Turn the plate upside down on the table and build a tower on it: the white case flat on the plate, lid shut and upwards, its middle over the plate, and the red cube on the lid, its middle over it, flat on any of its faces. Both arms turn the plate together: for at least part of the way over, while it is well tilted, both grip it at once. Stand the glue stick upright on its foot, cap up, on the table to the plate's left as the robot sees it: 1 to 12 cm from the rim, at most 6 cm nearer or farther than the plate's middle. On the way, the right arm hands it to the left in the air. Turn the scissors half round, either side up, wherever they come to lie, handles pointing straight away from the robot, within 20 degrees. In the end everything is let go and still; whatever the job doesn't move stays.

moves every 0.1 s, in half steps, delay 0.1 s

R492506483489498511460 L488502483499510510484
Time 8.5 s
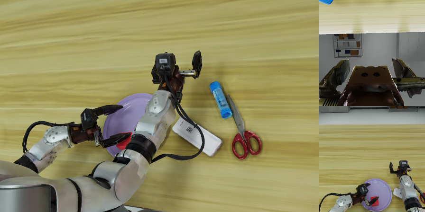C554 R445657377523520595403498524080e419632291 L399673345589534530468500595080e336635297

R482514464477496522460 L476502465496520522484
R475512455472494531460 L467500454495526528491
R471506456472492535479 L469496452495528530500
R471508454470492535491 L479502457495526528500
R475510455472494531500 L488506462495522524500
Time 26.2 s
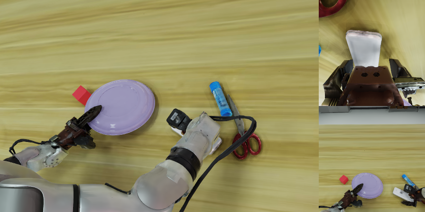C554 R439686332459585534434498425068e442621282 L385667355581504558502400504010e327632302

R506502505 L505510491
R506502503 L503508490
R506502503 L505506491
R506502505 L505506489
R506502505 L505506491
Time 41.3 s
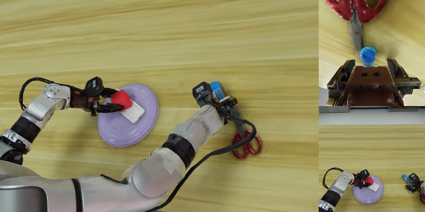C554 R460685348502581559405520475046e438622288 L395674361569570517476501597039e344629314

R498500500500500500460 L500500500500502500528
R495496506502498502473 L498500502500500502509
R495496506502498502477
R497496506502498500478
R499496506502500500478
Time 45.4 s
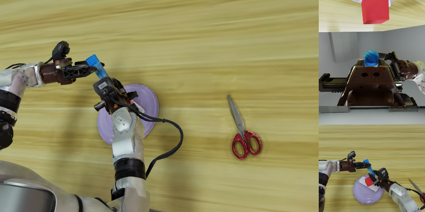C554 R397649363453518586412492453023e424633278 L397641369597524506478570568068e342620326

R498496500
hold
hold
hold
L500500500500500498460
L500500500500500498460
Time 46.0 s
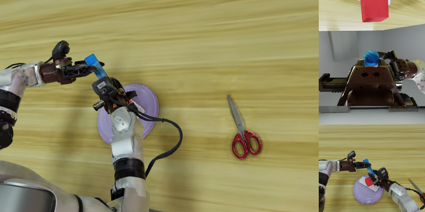C554 R397649363452517586412493453023e424633278 L397641369597525506478569569061e342620326

L500500500498500498460
L500500500498500500465
L500502502500498502475
L500502502500498500475
L498502502500498500476
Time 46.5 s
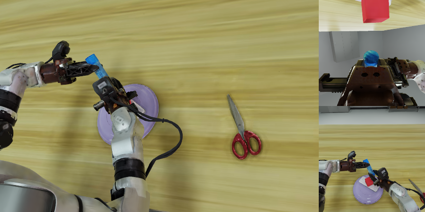C554 R397649363453517587412493454022e424633278 L397641368597523505480570568026e342620326

hold
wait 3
R500498498500498500540
R500498496500498500540
R525500477491502495540
R549502457479508492531 L500496496
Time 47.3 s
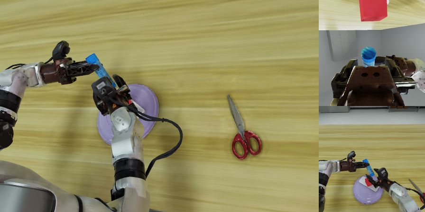C554 R397648362451517586413493452056e425633277 L396641369597524507477569568025e342621326

R560498450473508491517 L502498496
R561498457473510491507 L492500497504500502490
R567506457471510491500 L482502496507498505490
R569512460473510491500 L478502498509498507490
R573516460471510491500 L468502496513496510490
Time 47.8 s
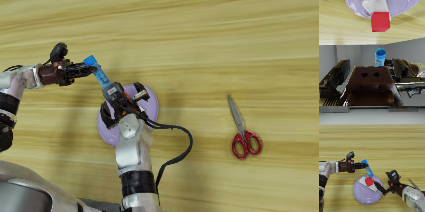C554 R409650352457536583410491457079e432629268 L394642369597525508477568569025e341622324

R575518460471510489500 L456506495517492512490
R575520462471510489500 L454506495519492512490
R575520460471510489500 L454500497521492512490
R579520459471512489500 L452500501523492513490
R577520458473512489500 L452502499521492512490
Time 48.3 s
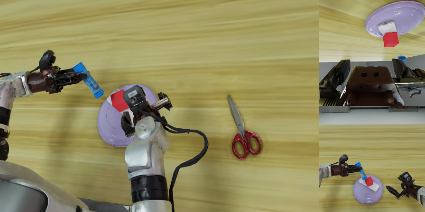C554 R423654343464556575408490463079e439623264 L385644367594532516468558575025e335626318

R579518461473512489500 L452502499523492511490
R583522457471512489500 L450502500523490511490
R583520457471512489500 L450502500523490511490
R583522457469514488500 L449502502523490513490
R585520457469514486500 L450506500523490513490
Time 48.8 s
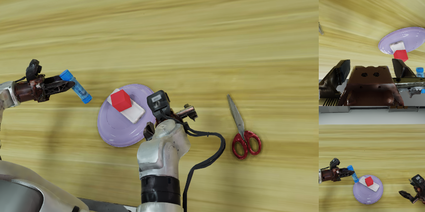C554 R437658334472572564405491469079e444616262 L374645366589536526459543580025e328629312

R583520457471514487500 L451508503521490512490
R585524459471514487500 L455516503523490513490
R587528460470512484500 L457524505522490515490
R585532461470512484500 L461526506521490512490
R580542465470512484500 L465532508521490512490
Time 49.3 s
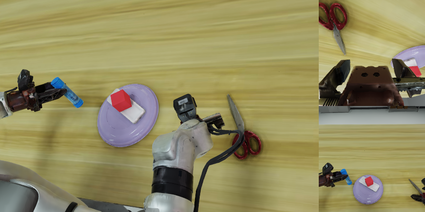C554 R451663326480585549403492475079e448611264 L365649366584540537451527583025e324630305

R580552471470514484500 L465542508521488512490
R578554473470512484500 L469546505521490512490
R572560472470512484500 L469548505519490512490
R564560471474512485500 L473548505517490512490
R557556472475512487500 L475546503515492510490
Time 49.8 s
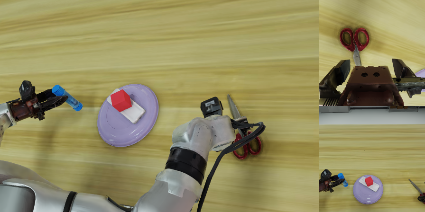C554 R462674324489594533402495481079e449611273 L359658366578540548444511582025e324632300

R549538475481510490500 L482534502509494507490
R539530478487508490500 L484534500506496505490
R530526481493506491500 L488534499504496504490
R524524487495506493500 L490534497
R525518491497506494500 L492528497
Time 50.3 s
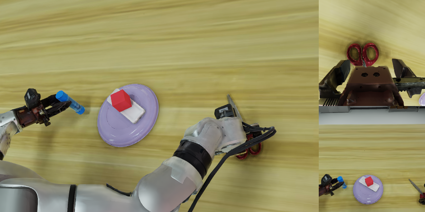C554 R467683321492597525401496483079e447614280 L357665367575540552442504581025e325632300

R525514491497506494500 L494524499502496502490
R523512489497504494500 L494522499
R520516486494504495500 L494522497
R516520484493506495500 L494522497502498502490
R512520479492506497500 L496520498
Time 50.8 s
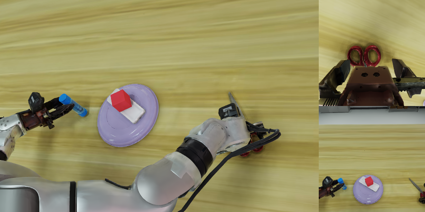C554 R469685323494596527401499483079e446615283 L356669367574540554441502581025e326632301

R507518475492506499500 L496514498
R505516472490506499500 L498508496
R503516472490506499500 L498506496
R503516472490506499500 L496506498
R503516472490508499500 L496506496
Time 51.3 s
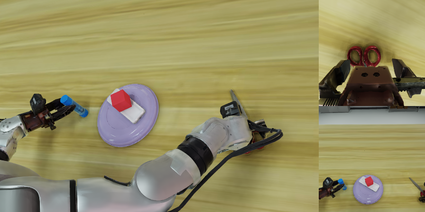C554 R470685324495596528402500482079e445616284 L356670367574540554441501580025e326632302

R503516472490508499500 L498506496
R503516470490508501500 L498504498
R503516470490506501500 L498504498
R503516472490506501500 L498504498
R503516472490506499500 L498504498
